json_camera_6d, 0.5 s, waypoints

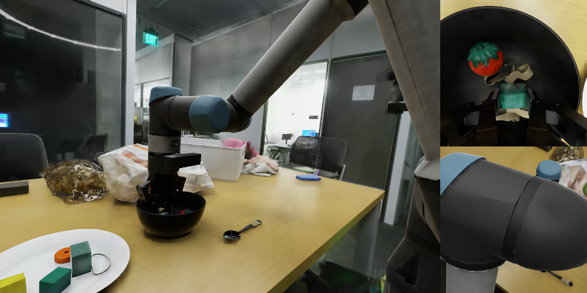R -144 165 533, -7 99 12, -58 6 -81, 32. Camera 276, 7 -99 -12
{"arm": {"position": [-0.144, 0.165, 0.533], "rotation": [0.810, 0.124, -0.573, -0.583, 0.056, -0.811], "gripper": 0.032}}

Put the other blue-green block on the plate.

{"arm": {"position": [-0.143, 0.147, 0.531], "rotation": [0.810, 0.124, -0.573, -0.582, 0.056, -0.811], "gripper": 0.000}}
